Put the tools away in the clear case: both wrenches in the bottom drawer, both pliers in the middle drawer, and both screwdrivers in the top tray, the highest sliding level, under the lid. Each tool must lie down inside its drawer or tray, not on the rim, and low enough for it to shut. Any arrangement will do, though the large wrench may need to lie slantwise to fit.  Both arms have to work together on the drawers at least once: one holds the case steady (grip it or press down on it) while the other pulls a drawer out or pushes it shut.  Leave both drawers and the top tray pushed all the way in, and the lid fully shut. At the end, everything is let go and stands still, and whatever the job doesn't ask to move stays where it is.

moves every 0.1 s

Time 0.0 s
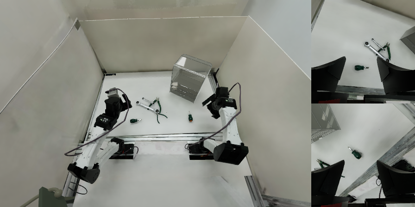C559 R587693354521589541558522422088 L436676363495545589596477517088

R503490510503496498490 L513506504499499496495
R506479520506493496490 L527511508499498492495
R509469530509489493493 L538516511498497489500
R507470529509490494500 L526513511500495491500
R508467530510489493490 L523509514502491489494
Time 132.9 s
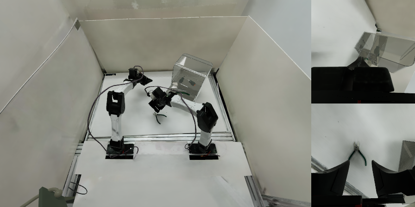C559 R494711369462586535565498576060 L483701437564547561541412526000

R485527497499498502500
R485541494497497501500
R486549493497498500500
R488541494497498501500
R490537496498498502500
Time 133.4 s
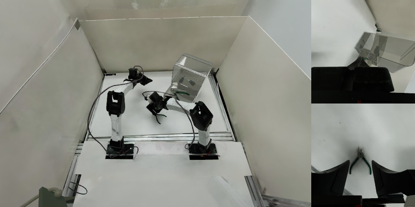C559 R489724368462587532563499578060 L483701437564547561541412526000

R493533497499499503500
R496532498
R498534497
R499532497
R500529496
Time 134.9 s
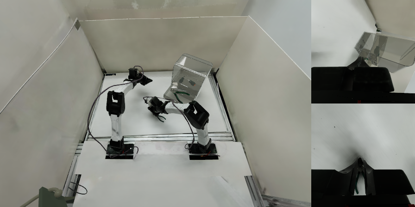C559 R486735370456582536563499577015 L483701437564547561541412526000

R511523485494498496485
R511523485494498496485
R511523485494498496490
R511523485494499495490
R510506489494499494490
R509488494495500493490
R510466493495500493490
R507445495497500495490
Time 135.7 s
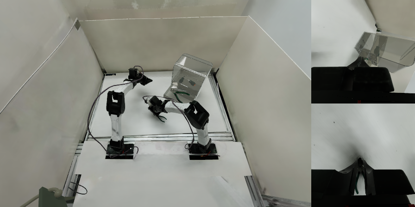C559 R488733369461586532563500578015 L483701437564547561541412526000

R504427498
R504414497
R505428497
R507427496
R509429494
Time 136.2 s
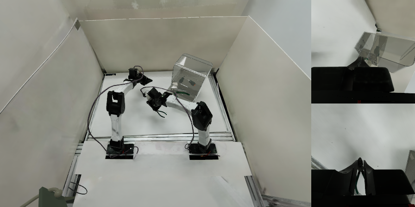C559 R487712369461587532563500578015 L483701437564547561541412526000

R509447495
R507464496500500499490
R510486494
R509491495
R504488499
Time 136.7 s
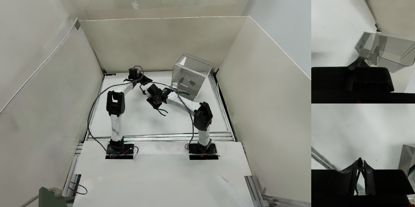C559 R489704368464588530563500578015 L483701437564547561541412526000

R501487501
R500486502503500502490
R500486502503500502490
R500486502503500502490
R500486502503500502490
R500486502503500502490
R500486502503500502490
R500486502503500502490
R499487502503500502490
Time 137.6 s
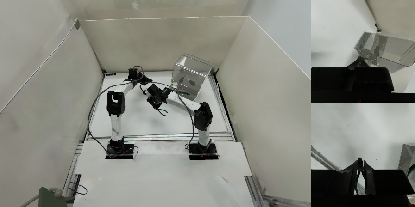C559 R489704368464588530563500578015 L483701437564547561541412526000

R500488502502500502490
R500490501
R501492500
R501493500
R501493500
R501493501
R501493501
R501493501
R501493501
R501493501
R501493501
R501493501
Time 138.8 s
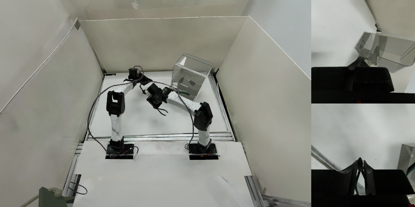C559 R489702368463588530563500578015 L483701437564547561541412526000

R501493501
R500495501
R500497501
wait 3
R513500510502500499490
R525500519504501498490
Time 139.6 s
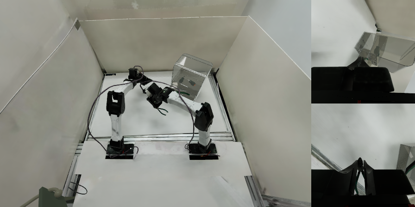C559 R489700368462587531563499578015 L483701437564547561541412526000

R535500525506500497490
R543502530506500495490
R543505531506499494490
R540508531506498494490
R541511529506498493490
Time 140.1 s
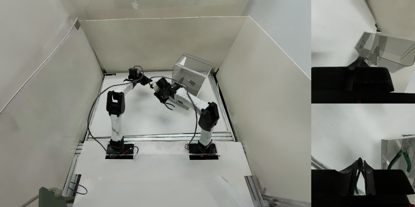C559 R504697379466586538565492575015 L483701437564547561541412526000

R541510529507498493490
R540507530507498494490
R540507531507498494490
R541509531507497494490
R539512529506497494490
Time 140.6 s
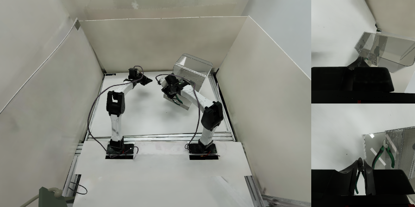C559 R519698390471585545565483574015 L483701437564547561541412526000

R538514528505496494490
R537514529505496494490
R526513521504496496490
R525516519503496496490
R524519518502495496490
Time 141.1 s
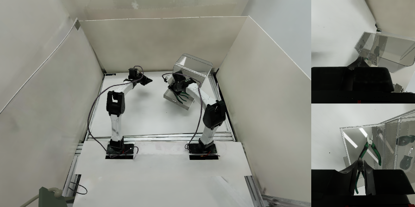C559 R532698398476583550564475573015 L483701437564547561541412526000

R523525520502496497490
R524531521502497497490
R516542517500497498490
R508550514499496499490
R503552512498496500490
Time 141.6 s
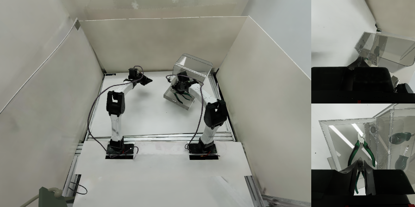C559 R539704404477582553563471572015 L483701437564547561541412526000

R503554511498497500490
R503552511498498500490
R504548510
R502539508
R502532506498498500490
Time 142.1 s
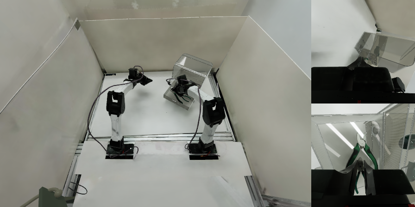C559 R540713406477581553563471572015 L483701437564547561541412526000

R501527503497498499514
R501525501497498499500
R502526500496498499506
R502527500496498499495
R502527499496498499500
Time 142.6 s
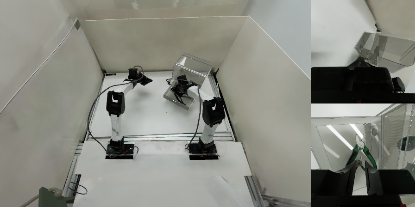C559 R540713407476580554562470572022 L483701437564547561541412526000

R502527499495498499505
R503528498495498499511 L505502486501497502500
R503528498495498499510 L510504473501494504500
R503528497495499499505 L510502472502494504500
R503514497495499499500 L515492471505492504500
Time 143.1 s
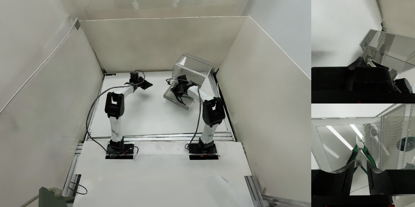C559 R539713407476580555562469572032 L484706428560552561544415530000

R503500497496499499500 L516486474509491503500
R503498497496499499500 L510490480507491503500
R500485496497500499500 L508492482506490503500
R498476492 L508493485506490502500
R497469489 L507498479505489503500
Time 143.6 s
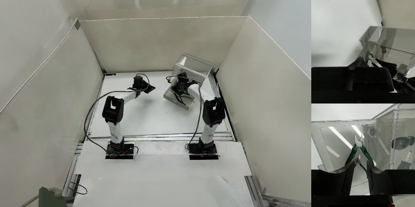C559 R540707407477581554562470572032 L489705417553552567546416529000

R502466480498503501500 L508499476505489503500
R504467471498505504500 L512496476506489503500
R507473465497507505500 L511495478506489503500
R512483460496509507510 L510497480506488502500
R517497456494511508510 L510499481505488502500
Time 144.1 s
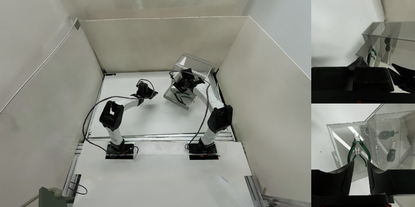C559 R541689399475576559568470567038 L495706405545553572549418529000

R520509453492512508507 L510501481505488502500
R521511454491513510507 L513503481504489502500
R522509457492514511506 L514504482504490501500
R522508458493514512505 L514504484504490501500
R521508458493513512507 L516506486503491500500
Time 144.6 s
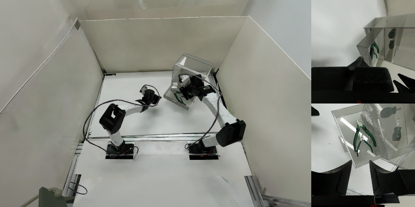C559 R550684382475574562580479557048 L502709395538553576550419530000

R519509458492512512506 L518507488503492500500
R517510461492512511500 L518507490503493499500
R511515471491509509500 L511509495502494499500
R509517474491507508507 L508514496501494500500
R507519479491506507507 L507518497500495501500
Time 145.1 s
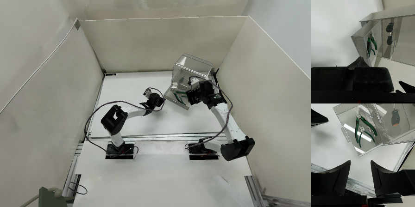C559 R556680370474571566588488547057 L510708390538549579548417528000

R508520480490506506505 L507520497499495502500
R506517481491505506500 L508522496498496502500
R504516485492504505500 L507520497498496502500
R503519487492503505500 L505517499499496501500
R502520489492503504500 L504514500500496501500
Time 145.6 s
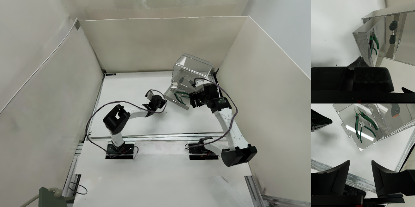C559 R559678364474570567591493542059 L512711388536550579548418530000

R503520490492503504500 L505513501500496501500
R503518491492503504500 L505513500500496501500
R502518492492503504500 L505514500499497501500
R501519494492502503500 L503513502500497501500
R499520496492501502500 L502511503500497501500
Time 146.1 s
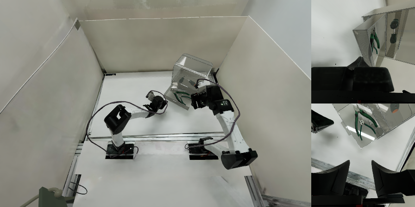C559 R561678361475570567592496539059 L514712387536550579548418530000

R499521498492500502500 L501510503500497501500
R498520499493500502500 L501510503500497501500
R498520500493500502500 L501510503500497501500
R498520500493500501500 L501510503500497501500
R498519500493500501500 L501510503500497502500
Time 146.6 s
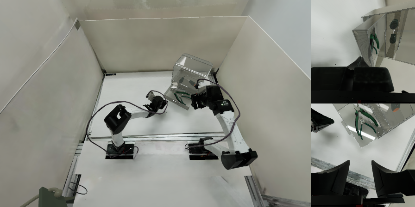C559 R561678361474570567592497539059 L514712387536549579548417530000

R498519500493500501500 L501511503500497502500
R498519500493500501500 L501509502500497501500
R498519501493500501500 L501505503
R498519501493500501500 L501503503
R498517501494500501500 L500504502
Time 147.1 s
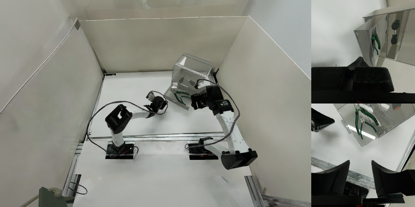C559 R561679361474571566592497539059 L514714387535550579548418530000

R498516501494500501500 L500504502
R498516501494501501500 L500505502
R498515502495500501500 L500505502
R499515502495500501500 L500505502
R499515502495500501500 L500505502
R499514502495500501500 L500505502
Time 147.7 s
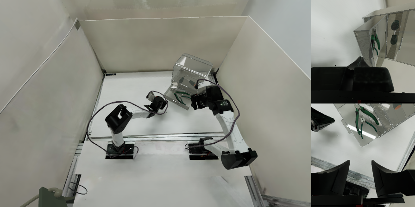C559 R560679361474571565592497539059 L514714387535549580548418530000

R499514502495500501500 L500505501
R499514502495500501500 L501504501
R499514502495500501500
R499514502495500501500
R499512502496500501500
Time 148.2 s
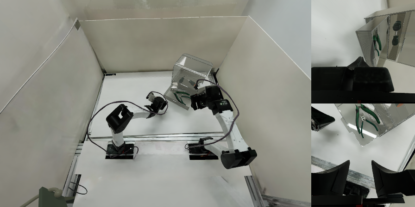C559 R560682360474573563592499539059 L514715387533550580548418531000

R499508502
R499502502
R499499502
R499498502
R499498502 L501498500
R499499502 L501498500
R499499502 L500498501
R499499502 L500498501
R499498503 L500498501
R499498503 L500498501
R500498503 L500498501
R500498503 L505500511500501500500
R499498503 L510502522
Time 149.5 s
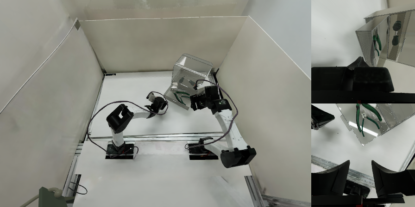C559 R560683360473574562592500539059 L515715388533550580548418531000

R499498503 L514502526499503500500
R500498503 L512504526499503501500
R500498503 L511503524498504502500
R500498503 L514504523498505503500
R499498503 L519505528497506504500
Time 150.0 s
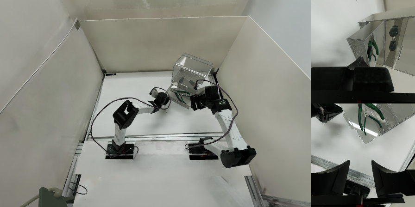C559 R560683360473574562592500539059 L521715399534549580547417531000

R500498503 L521506532497506504500
R500498502 L523505535497505504500
R500498502 L523505535497504503500
R500498502 L522506533497504503500
R500499502 L520506531497504503500
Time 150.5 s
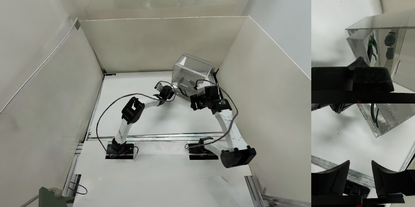C559 R560683360473574562592500539059 L532715414535549580547417530000

R500498502 L517506527497504503500
R500498502 L514506523497504504500
R499499502 L511506518497504504500
R499499502 L509506515497504504500
R500499502 L507506514497504503500
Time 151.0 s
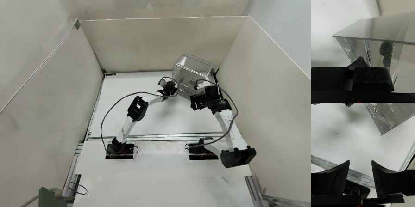C559 R560683361473574562592500539059 L539716424535550580548418530000

R500499502 L506506514497503503500
R500499502 L503505510498503502500
R499499502 L501502509
R500499502 L496500503
L493498498
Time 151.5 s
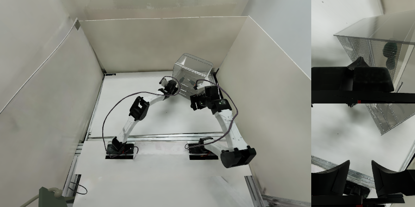C559 R560683361473574562592500539059 L540718425534553578551420532000

L490497494
L487496490
L487486487
L489470488504501496500
L486454482506500494514
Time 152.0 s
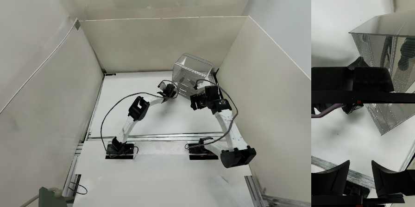C559 R560683361473573562592500539059 L536726420532556576554423534000

L482449474506500494506
L485455478505500495505
L484456476505499495511
L484461473505499495517
L481473470502499497512
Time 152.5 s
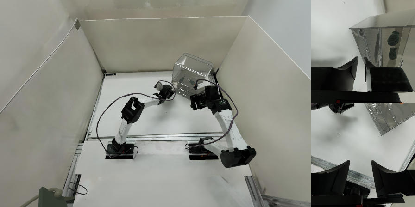C559 R560683361473573563592500539059 L529716411533553578551420532019

L480471469502500497521
L482468473503500497520
L480471473503500497515
L485476480503499498500
L488479483502499498521
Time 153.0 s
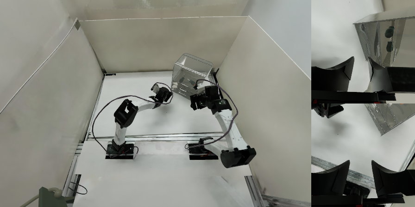C559 R560683361473573563592500539059 L523710403534551579550419531042

L489484484501500498521
L487487483500500499514
L487487484
L489485486
L490486486
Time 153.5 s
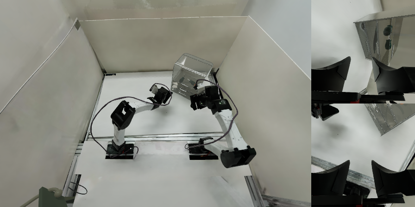C559 R560683361473573563592500539059 L521707399534551579549419531060

L490489486
L490490486
L490491486
L491492489
L492493491
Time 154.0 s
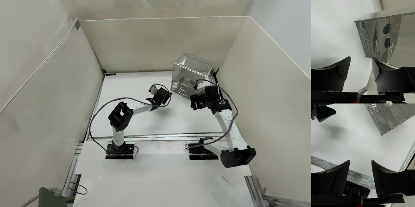C559 R560683361473573563592500539059 L519706396535551579549418531060

L493494493
L493495493
L494494493
L494494493
L495494494
